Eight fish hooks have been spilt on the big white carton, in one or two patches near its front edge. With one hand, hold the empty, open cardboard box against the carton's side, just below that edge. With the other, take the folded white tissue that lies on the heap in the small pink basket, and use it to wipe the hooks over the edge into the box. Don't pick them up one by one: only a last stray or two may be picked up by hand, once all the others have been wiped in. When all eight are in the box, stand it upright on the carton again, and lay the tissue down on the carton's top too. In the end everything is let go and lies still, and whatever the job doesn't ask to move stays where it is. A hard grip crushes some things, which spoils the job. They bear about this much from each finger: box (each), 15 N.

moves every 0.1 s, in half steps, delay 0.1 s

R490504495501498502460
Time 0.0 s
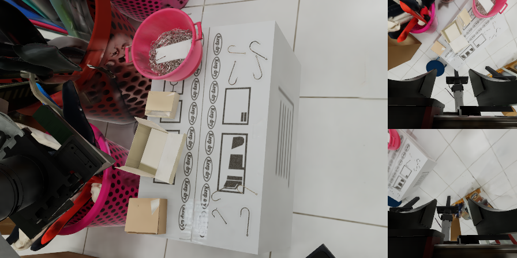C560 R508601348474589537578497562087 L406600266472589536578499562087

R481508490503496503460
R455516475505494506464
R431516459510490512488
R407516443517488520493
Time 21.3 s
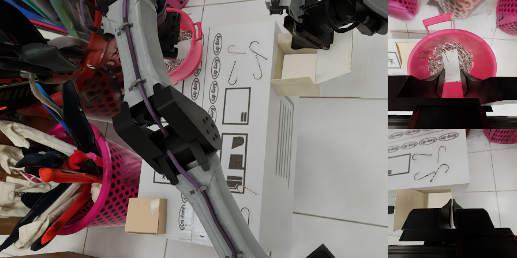C560 R461684340415551509517510598002 L401665343451587505509500600041

L506502498
L504502499
L504502499
hold
hold
R497496500
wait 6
L503496500
L506490500
L506480498
L509468495503502497490
L513444491509504498490
L518420487512508498490
L523386481516514497490
L522356486520520499490
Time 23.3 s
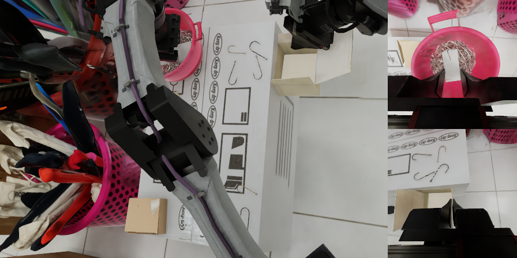C560 R461684340415551509517510598002 L402664341454589505509499600041

L522338489525528502490
L519358497524524506490
L522370489521528506490
L528404484515538505490
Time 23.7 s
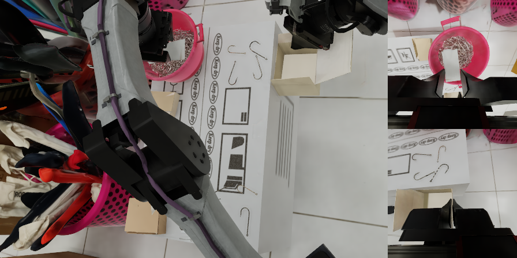C560 R461684340415551509517510598002 L405651337457589513518494598041

L535424476511548507490
L536430474513554510490
L534426484518558511490
L534428487520558512490
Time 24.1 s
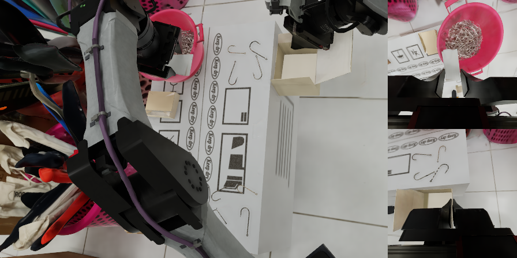C560 R461684340415551509517510598002 L411650327463592516536499593041

L535430491520560512490
L536438490520560512490
L538440492519562510490
L536446493519562510490
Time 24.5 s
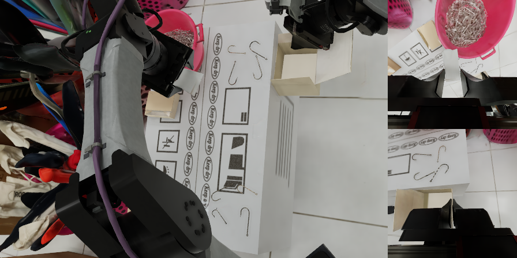C560 R461684340415551509517510598002 L417649318470593523558499581041

L536450496519562510490
L536458496520562512490
L536462499520562512490
L534468503522562510490
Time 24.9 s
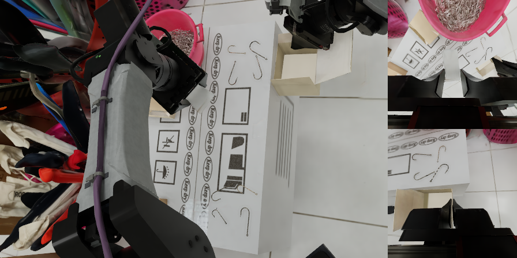C560 R461684340415551509517510598002 L422651310478593528577499564041

L533470508523564512490
L533476511525564510490
L534478513525564510490
L534482518525564510490
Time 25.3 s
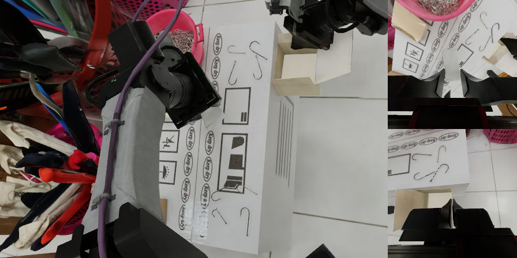C560 R461684340415551509517510598002 L427656304487594532591498542041

L533484520526564509490
L534486521526566509490
L532486522525564508490
L526484528526560509490
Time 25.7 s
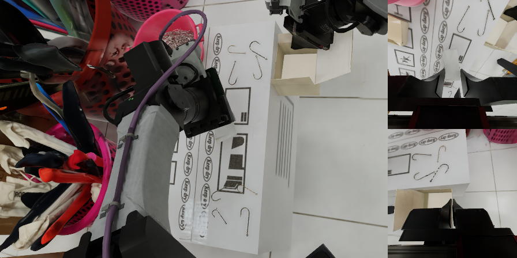C560 R461684340415551509517510598002 L431663299498594534599497517041

L523484533526554509490
L517490535526540509490
L514492541526528506490
L511492543525518508490
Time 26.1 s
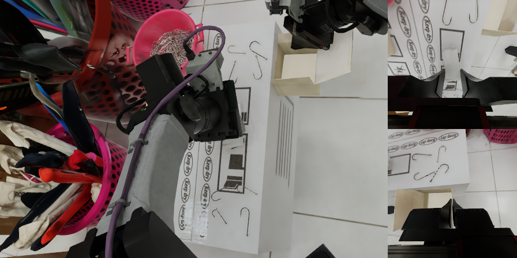C560 R461684340415551509517510598002 L434669296505594535600496497041

L509486545524514506490
L506486544522512507490
L505486543521510506490
L505490540520510504490
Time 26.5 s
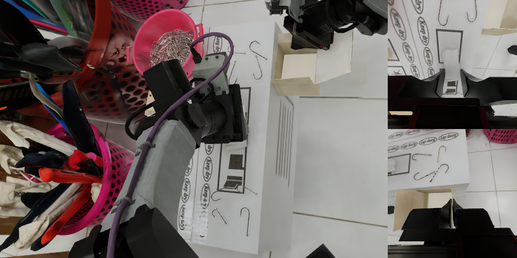C560 R461684340415551509517510598002 L435671297505593537600497494041

L505490540517510504490
L505492540517510504490
L505496540515510503490
L507496536514510504490
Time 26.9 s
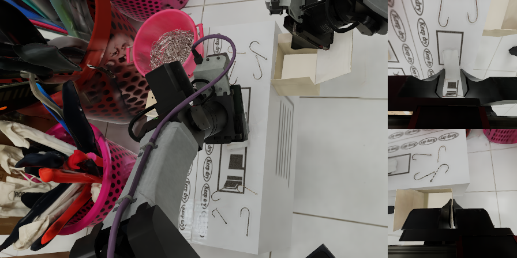C560 R461684340415551509517510598002 L435673297505592539600498494041

L507492536513510502490
L507492536513510502490
L507492536513510502490
L507492536513510502490
L507492536513510502490
L507492536513510502490
L507492536513510502490
L507492536513510502490
L507492536513510502490
L507492536513510502490
L507492536513510502490
L507492536513510502490
L507492536513510502490
L503492519507504502526
L500492503500500500526
L500492500500500500524
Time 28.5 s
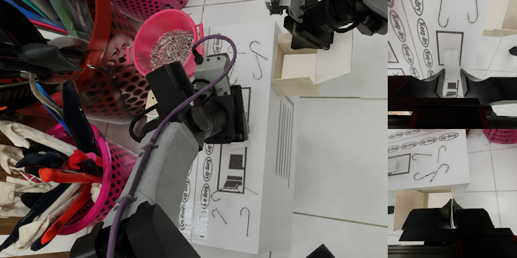C560 R461684340415551509517510598002 L435673297505592539600497493052

L497488500497500503500
L496482498494500505500
L493478495484496506500
L494474492472494508500
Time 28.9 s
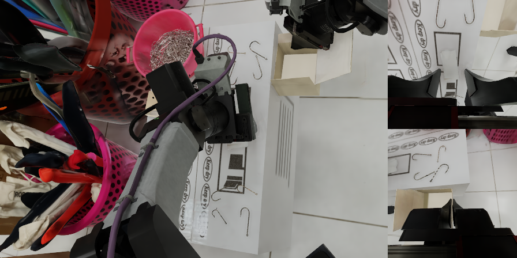C560 R461684340415551509517510598002 L436673297507592539600496493065

L494476492464492510500
L492476491459490511500
L498478488458490512500
L497478487458490512500
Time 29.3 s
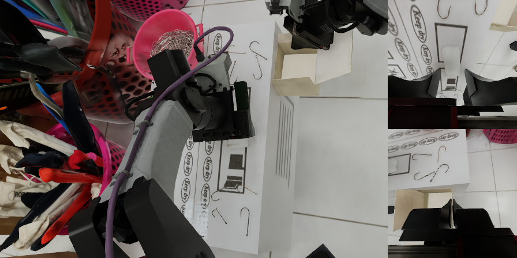C560 R461684340415551509517510598002 L434673295504598521600496498065

L498480488465490511500
L498482488472492511500
L498484491481496508500
L499486496488498508500
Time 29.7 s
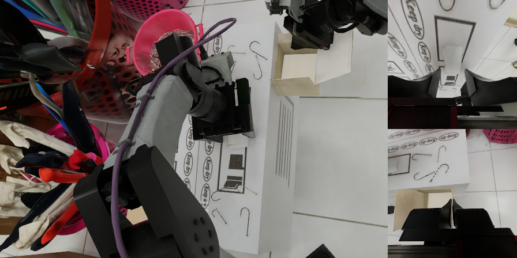C560 R461684340415551509517510598002 L434674293502600505600498503065

L500486500492500506500
L500484503495500507500
L501484504495502507500
L501484504495502507500
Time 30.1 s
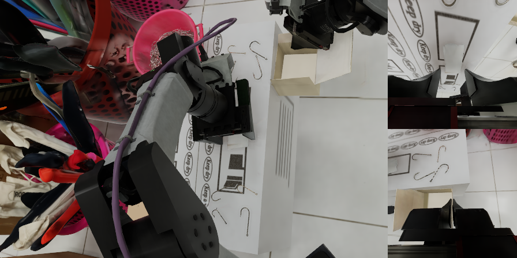C560 R461684340415551509517510598002 L434674293501600503600499504065

L501484504495502507500
L501484507
L498484510
L498490510
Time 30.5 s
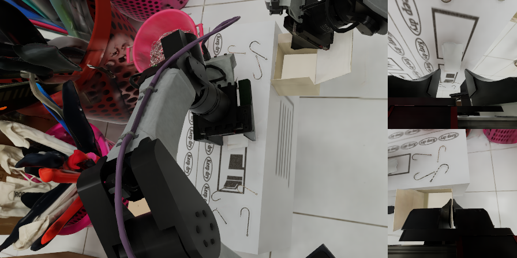C560 R461684340415551509517510598002 L434673292499600500600501503065

L498494507
L498496504
L500498503
L501498504
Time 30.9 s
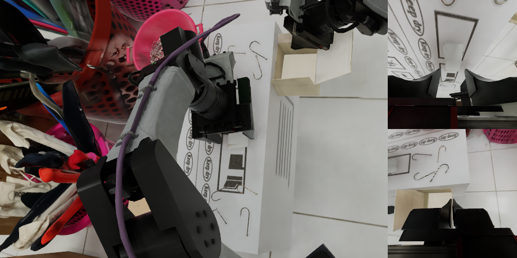C560 R461684340415551509517510598002 L434672293498600500600502503065

L501498504
L501498504
L500498503
L500498503
L498498504
L500498503
L500498503
L500502503
L500504503504502502500
L500506503
L498508501
L500508500503500500482
L500508497501500502482
L500508497501500502488
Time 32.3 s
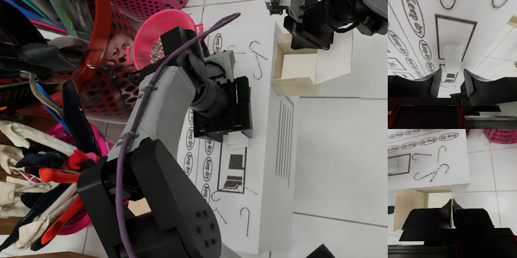C560 R461684340415551509517510598002 L434673293498600501600502503053

L500508497
L500508497
L500508494
L500506494500500500460
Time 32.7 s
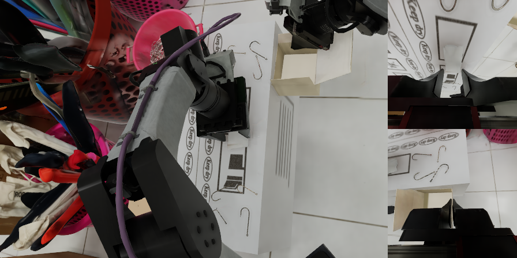C560 R461684340415551509517510598002 L434673294498600501600502503048

L500502497500500500460
L500498500500500500468
L496500498500500500493
L496500498
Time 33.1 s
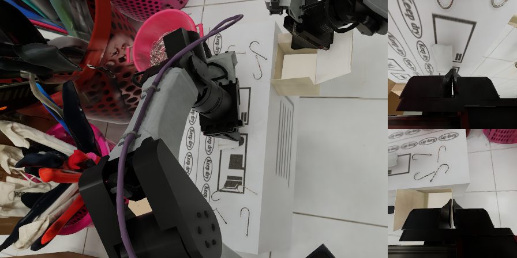C560 R461684340415551509517510598002 L435674293498600501600502503000

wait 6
L502492499
L502486499
L499478498500502500540
L496470498500502500540
L488470495500508500540
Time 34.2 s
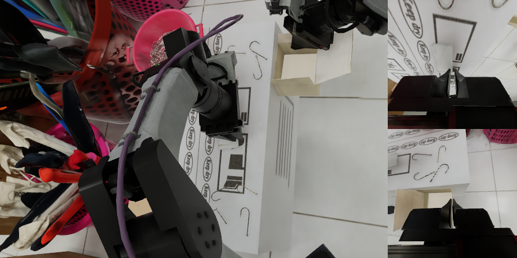C560 R461684340415551509517510598002 L435673293497600502600503503025

L479472494498516501527
L468474493498514501523
L462478493500510500510
L471478496
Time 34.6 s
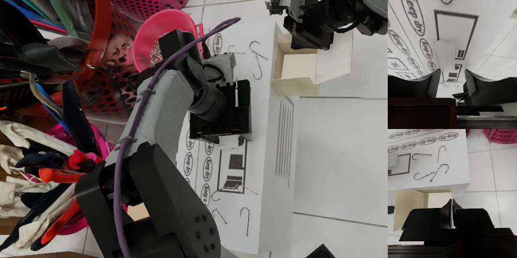C560 R461684340415551509517510598002 L432672292497600501600503498065

L480480501
L493482504
L494488505
L495494507
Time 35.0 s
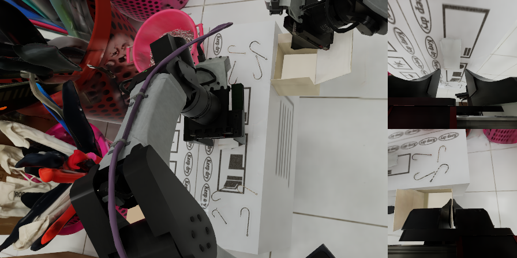C560 R461684340415551509517510598002 L430672291498600501600503496066

L497500505
L497506505
L497508505
L495512504
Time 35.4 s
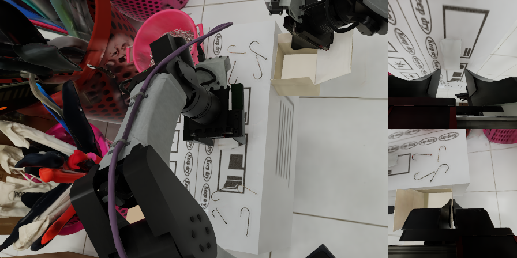C560 R461684340415551509517510598002 L430672291497600502600503496066

L497518503
L497516503
L497514500
L497512500
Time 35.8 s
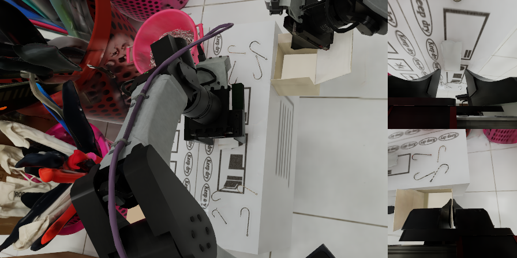C560 R461684340415551509517510598002 L429673292497600503600503496066

L499512498
L499510498
L497510497
L499510498
L499510498
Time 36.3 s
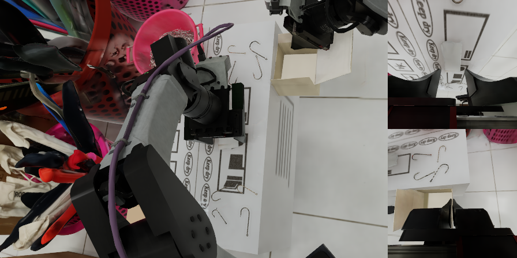C560 R461684340415551509517510598002 L429673292497600503600503496066

L499508498
L500504500
L500504500
L500504500
L500504500
L500504500
L500504500
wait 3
L500504500
L500504500497500500483
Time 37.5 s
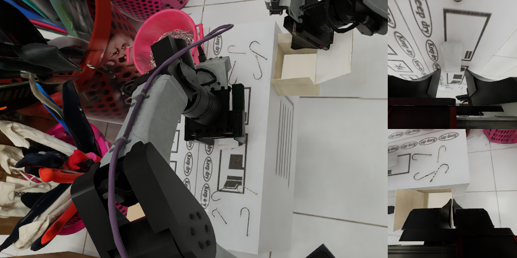C560 R461684340415551509517510598002 L429674292497600502600503496066

L500504500497500500483
L496502501497500503488
L493502501
L493502501
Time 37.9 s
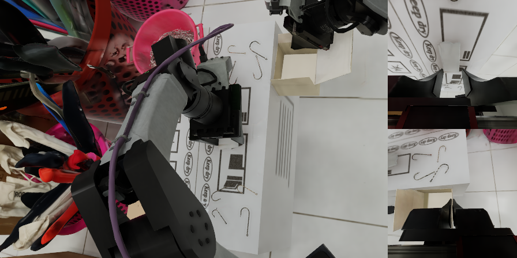C560 R461684340415551509517510598002 L430674292500600502600501496050

L493502501
L493502501500500506460
L493502501500500506460
L493502501500500506460
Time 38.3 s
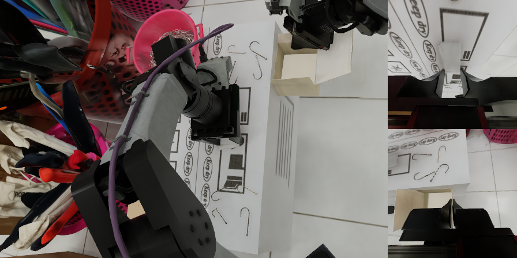C560 R461684340415551509517510598002 L430674292500600501600500496042

L493502501501500504460
L493502501501500504460
L493502501
L493502501
L493502501
L493502501
L493502501
L493502501
L493502501
L493502501
L493502501
L493502501
L493502501
L493502501
L493502501
L493496501
L493488501
L494478502
L494468505504500505490
L497446518512500505490
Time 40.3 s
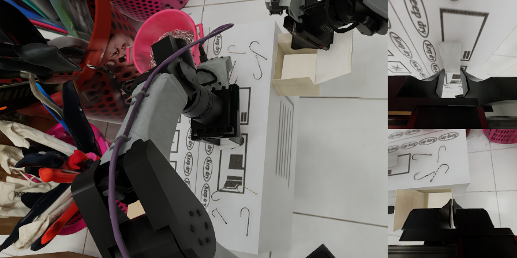C560 R461684340415551509517510598002 L430674292499600501600501496042

L503424531520502504490
L511418559531502502490
L521414580538502502490
L522422576537502500490
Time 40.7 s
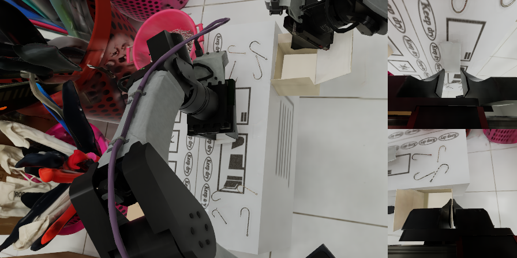C560 R461684340415551509517510598002 L429671295497600506600503496042

L531430589541502499490
L535432602547502497490
L536432606549502495490
L535430618551502496490
